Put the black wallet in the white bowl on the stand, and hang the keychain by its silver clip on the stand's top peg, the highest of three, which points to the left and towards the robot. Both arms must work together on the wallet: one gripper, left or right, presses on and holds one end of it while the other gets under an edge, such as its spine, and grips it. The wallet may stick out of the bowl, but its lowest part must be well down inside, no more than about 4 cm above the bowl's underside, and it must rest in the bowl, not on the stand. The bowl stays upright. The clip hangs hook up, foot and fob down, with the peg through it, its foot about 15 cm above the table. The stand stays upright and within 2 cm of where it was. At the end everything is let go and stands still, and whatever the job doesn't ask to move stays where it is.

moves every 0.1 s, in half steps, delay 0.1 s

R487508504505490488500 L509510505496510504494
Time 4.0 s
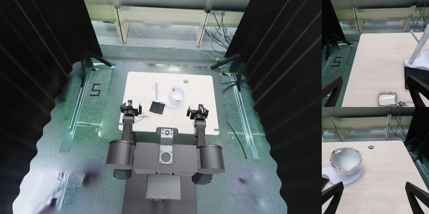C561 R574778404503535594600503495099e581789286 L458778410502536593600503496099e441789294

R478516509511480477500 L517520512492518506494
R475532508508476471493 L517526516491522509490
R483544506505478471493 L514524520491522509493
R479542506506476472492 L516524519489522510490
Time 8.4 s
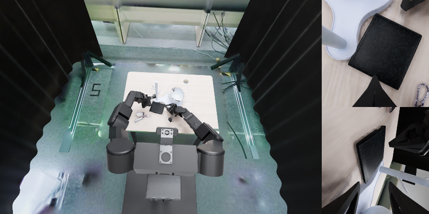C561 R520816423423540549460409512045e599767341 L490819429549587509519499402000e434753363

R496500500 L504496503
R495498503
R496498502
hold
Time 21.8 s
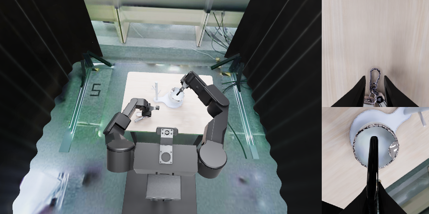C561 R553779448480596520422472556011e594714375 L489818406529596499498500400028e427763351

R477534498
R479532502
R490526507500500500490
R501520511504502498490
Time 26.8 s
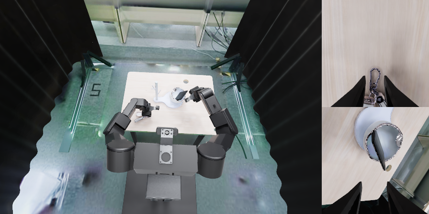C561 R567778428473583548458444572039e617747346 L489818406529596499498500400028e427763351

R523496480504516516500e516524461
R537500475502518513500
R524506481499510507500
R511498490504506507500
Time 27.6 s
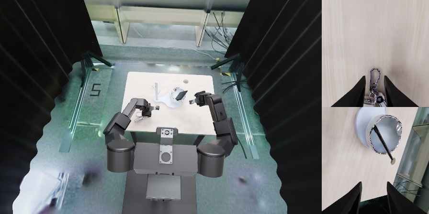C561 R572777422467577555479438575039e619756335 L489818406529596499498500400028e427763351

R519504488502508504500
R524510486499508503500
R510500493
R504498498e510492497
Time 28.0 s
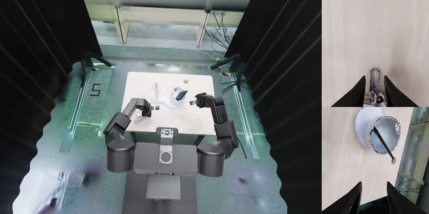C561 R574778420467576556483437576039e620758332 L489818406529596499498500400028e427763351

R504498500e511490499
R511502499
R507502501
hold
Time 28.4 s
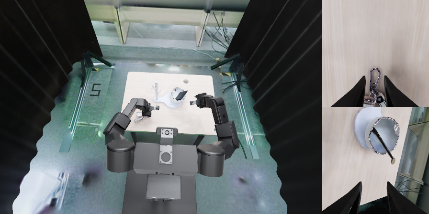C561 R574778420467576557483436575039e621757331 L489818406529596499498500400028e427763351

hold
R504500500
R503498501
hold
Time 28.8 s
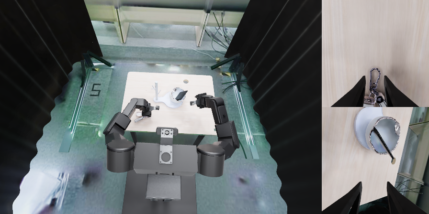C561 R574778420467576556483437575039e621757331 L489818406529596499498500400028e427763351

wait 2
L491512500
L480522501
L479520499
L479522497498496501500
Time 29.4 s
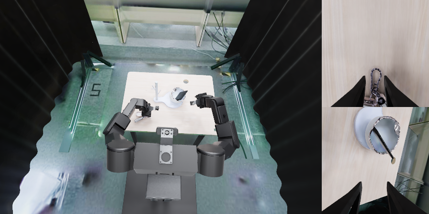C561 R574778420467576556483437575039e621757331 L487820406529596500498500400028e426763351

L483522497
L479522495
L482518495
L488520495
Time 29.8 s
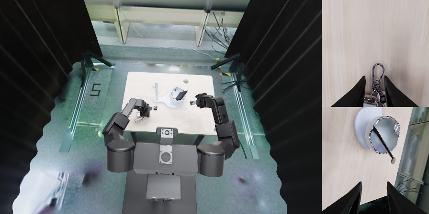C561 R574778420467576556483436575039e621757331 L485821407530595501499501400028e425762351

L494522492
L496518491
L496518491
L496520491
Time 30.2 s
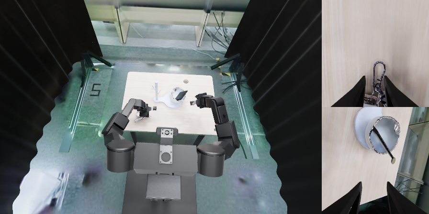C561 R574778420467576556483436575039e621757331 L484823408530595502499502400028e425762351

L496522491
L496524491
L496520488
L499514489
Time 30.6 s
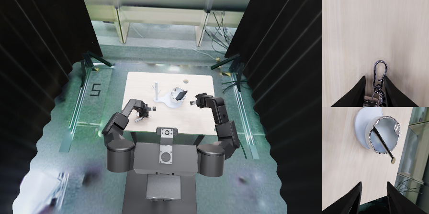C561 R574778420467576556483437575039e621757331 L483825408530595501500502400028e425762351

L502510490
L502510490
L502510490
L502510490
L500510491
L500510491
L498510492
L498508492
L497508495
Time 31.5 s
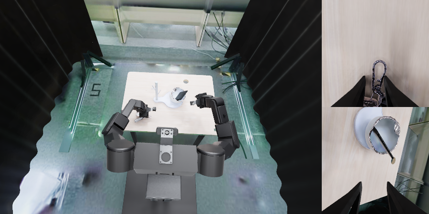C561 R574778420467576556483437575039e621757331 L483825407530595501500501400028e425762350

L499508494
L497508495
L497508495
L497508495
L497508495
L496508493
L497508495
L499508494
L499508494
L496506493
L498506492
L500506491498498501495
L500506491498500501495
L499506494498500501491
L500506496498500501491
L499506498500498500491
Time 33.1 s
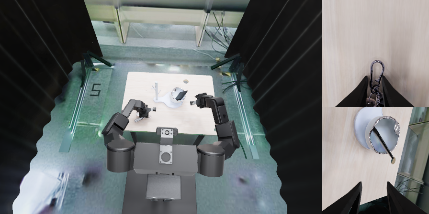C561 R574778420467576556483437575039e621757331 L483825406530595500498500400018e425762350

L498506501500496500491
L497506499498498501495
L496506497498498501492
L496506497498498501495
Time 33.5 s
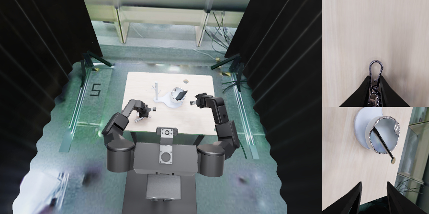C561 R574778420467576556483437575039e621757331 L483825407530595501499501400016e425762350

L498504496498500501495
L496504497498500501505
L496506497
L496504497
L496504497
L496504497
L496506497
L496506497
L496504497
L496506497
L496504497
L496506497
L496506497
L496506497
L496498497
L495490498
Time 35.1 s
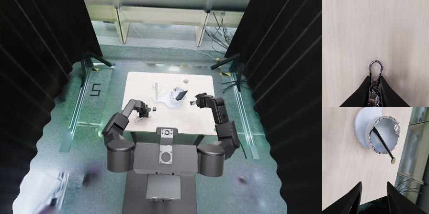C561 R574778420467576556483437575039e621757331 L483825407530595500500501400016e425762350

L493478499
L499466503
L495432512509492487500
L490398521516484474500
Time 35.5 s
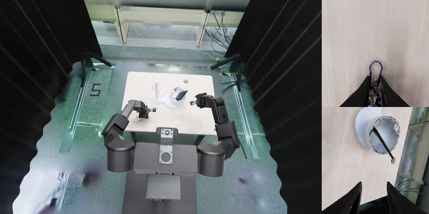C561 R574778420467576556483437575039e621757331 L483822404531595497502496400016e423763348

L482382527522480471500
L486382525521482470500
L498388528521484470500
L499394534521482470500
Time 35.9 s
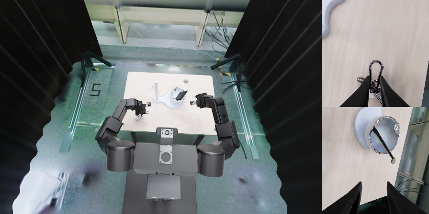C561 R574778420467576556483437575039e621757331 L480805407548587511518503402016e415763341

L499400538521482470500
L498404541519482471500
L501406542518480469500
L500406545519480471500
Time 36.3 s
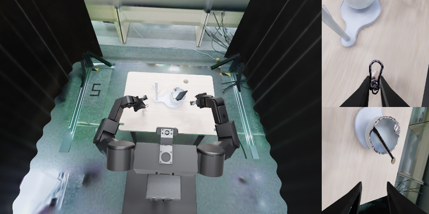C561 R574778420467576556483437575039e621757331 L479790414561574527534506406016e413764337

L507410546518482469500
L512412547520482468500
L522426545520482468500
L523438538518482469500
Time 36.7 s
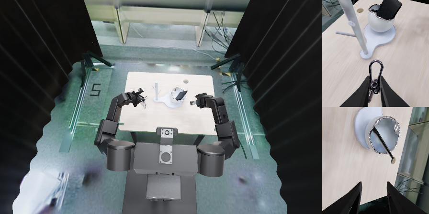C561 R574778420467576556483437575039e621757331 L479779423569558543549506413016e415767335

L523450533517482471500
L520454530517484476500
L520452526513490478500
L511458517510494488500
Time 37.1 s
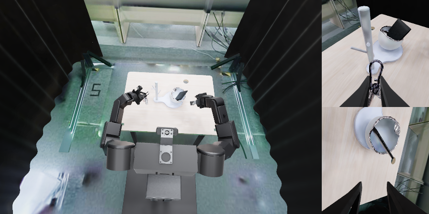C561 R574778420467576556483437575039e621757331 L483775428572543554559502419016e421771334

L506462517511494490500
L505462520513494489500
L511464517510494488500
L509466518510494488500
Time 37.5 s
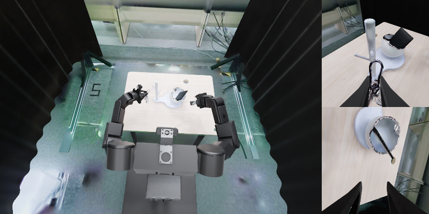C561 R574778420467576556483437575039e621757331 L484773431572538558562501422016e424773334

L508466516510494488500
L506468517508492489500
L504470513507494492500
L504472507506498495500
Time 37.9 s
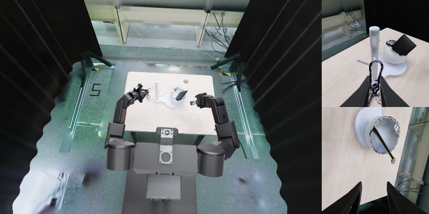C561 R574778420467576556483437575039e621757331 L486772433571533562566499425016e426774334

L498472505507500496500
L498472505507500496500
L496474506507498496500
L496474506505498497500
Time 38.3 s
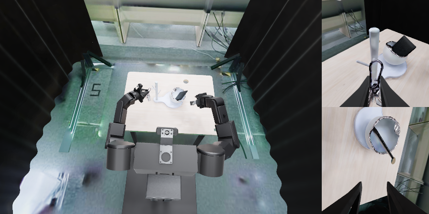C561 R574778420467576556483437575039e621757331 L486771433572532562566499425016e427775334

L500480504
L504480503
L503484501
L501490502
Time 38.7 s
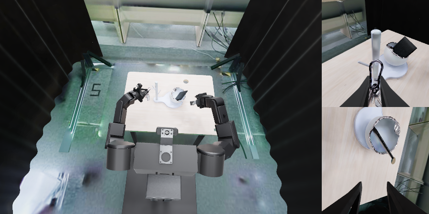C561 R574778420467576556483437575039e621757331 L485770433571531563566499425016e427775334

L501494502
L501496502
L501496502
L501496502
L499496503
L501496502
hold
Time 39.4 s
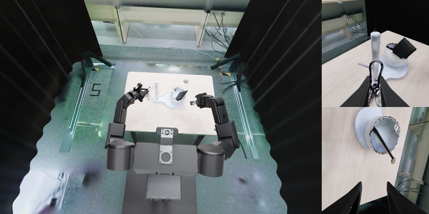C561 R574778420467576556483437575039e621757331 L486769434571531563566500425016e427775334

hold
hold
L505506502
L509510505
L512516505
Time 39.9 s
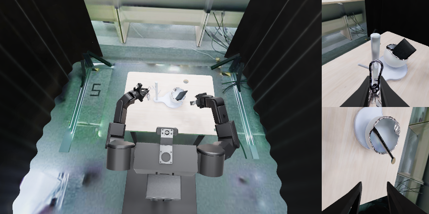C561 R574778420467576556483437575039e621757331 L486769434572530563566500425016e427775334

L510520506
L510522506
L512524505
L512520505
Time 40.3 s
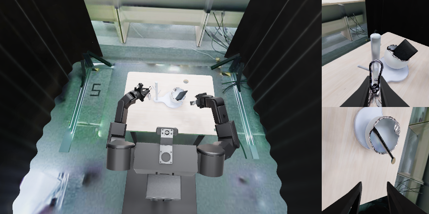C561 R574778420467576556483437575039e621757331 L488771435571529564567500425016e429775335

L508516503
L504514500
L502512499
L502512499
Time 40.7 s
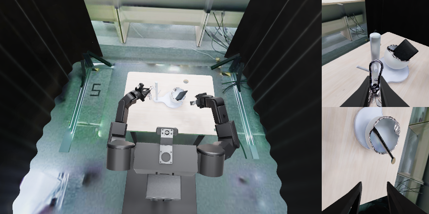C561 R574778420467576556483437575039e621757331 L488771436572529564567500425016e429775335

L502512499
L502512499
L502510499
L500506500
hold
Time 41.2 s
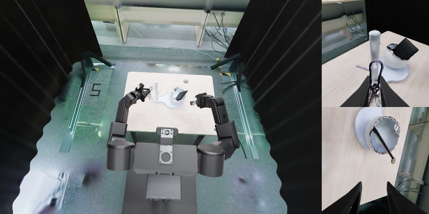C561 R574778420467576556483437575039e621757331 L489772436572530563566499425016e429775335

hold
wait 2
L500510500
L500518500
L506524504
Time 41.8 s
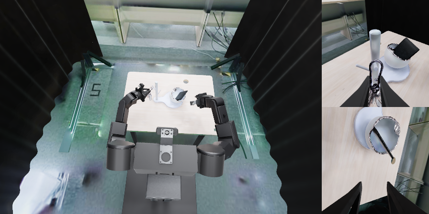C561 R574778420467576556483437575039e621757331 L489773436571530564567500425016e429775335

L510524506
L516524510
L519518511
L513514509
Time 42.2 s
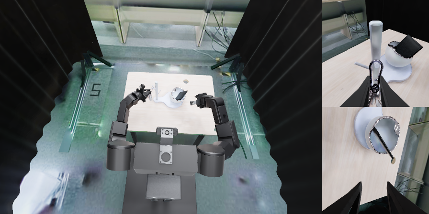C561 R574778420467576556483437575039e621757331 L490778438571530563567500425016e430775336

L512510507
L511510508
L512512507
L512512507
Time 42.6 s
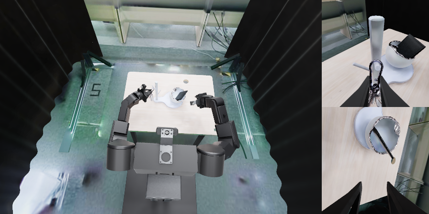C561 R574778420467576556483437575039e621757331 L492780439571530564567500425016e432775338

L512510505
L508506503
L504502500
hold
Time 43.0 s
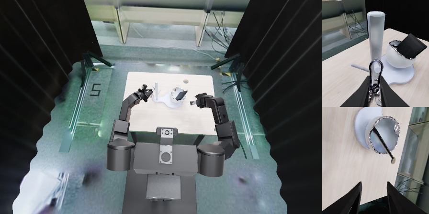C561 R574778420467576556483437575039e621757331 L493781440571530563567500425016e432774338

hold
hold
hold
hold
hold
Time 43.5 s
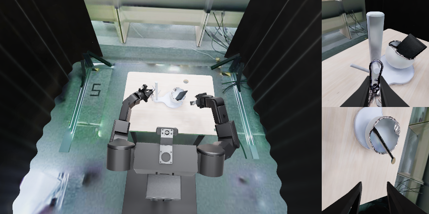C561 R574778420467576556483437575039e621757331 L493781440571530563566499425016e433774339

hold
L500500500500500500520
L500500500500500500520
L500500500500500500514
hold
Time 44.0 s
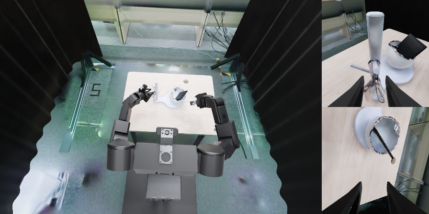C561 R574778420467576556483437575039e621757331 L493781440571530563566499425035e433775339

hold
hold
hold
hold
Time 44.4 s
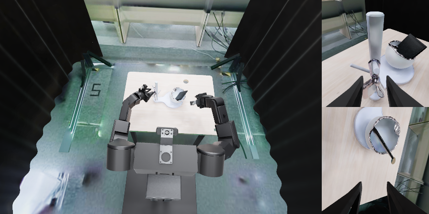C561 R574778420467576556483437575039e621757331 L493781440571530563566499425035e433775339

hold
hold
hold
L477496480
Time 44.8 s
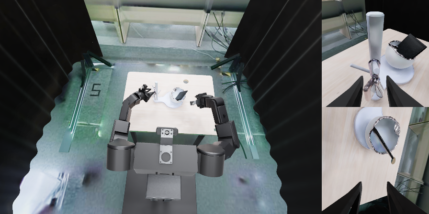C561 R574778420467576556483437575039e621757331 L493781440571530563566499425035e432775337

L457492463
L446488458
L452500470
L466494477
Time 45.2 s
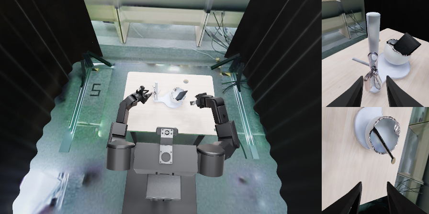C561 R574778420467576556483437575039e621757331 L487780435571531563566500425035e428775333

L472490476
L469494473
L464500478
L471498481
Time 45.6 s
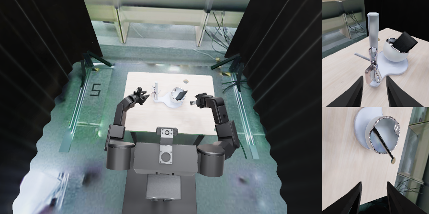C561 R574778420467576556483437575039e621757331 L484779431572530563566499425035e426776330

L479498484
L479498484
L477500485
L477498485
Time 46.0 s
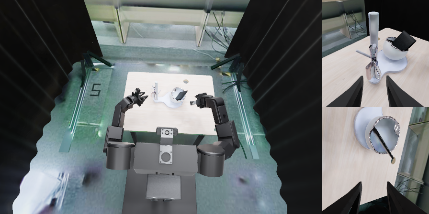C561 R574778420467576556483437575039e621757331 L482778429572530563566499425035e424776328

L479500486
L486500489
L488502493
L488500495
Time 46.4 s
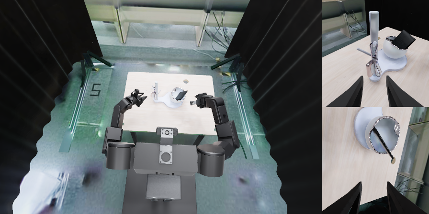C561 R574778420467576556483437575039e621757331 L480778428572530563566499425035e423776326

L488500495
L488500495
L488500495
L491502495
L496500497
hold
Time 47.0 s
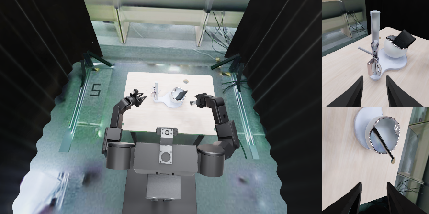C561 R574778420467576556483437575039e621757331 L479778427572530563566499425035e422776326

hold
hold
hold
hold
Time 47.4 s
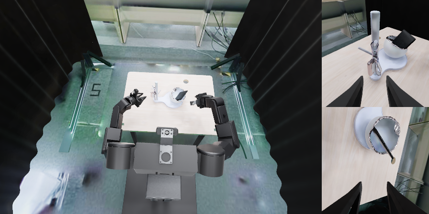C561 R574778420467576556483437575039e621757331 L479778427571530563566499425035e422776326

hold
hold
hold
hold
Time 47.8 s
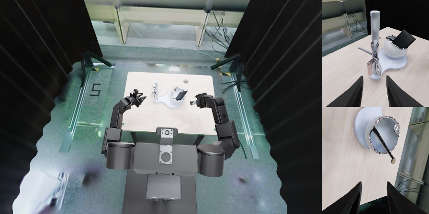C561 R574778420467576556483437575039e621757331 L479778427571530563566499425035e422776325

hold
hold
hold
hold
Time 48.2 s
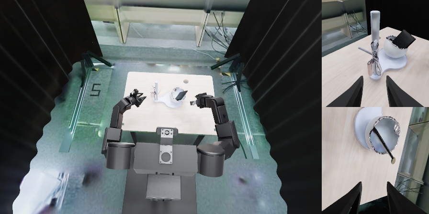C561 R574778420467576556483437575039e621757331 L479778427571530563566499425035e422776325

done
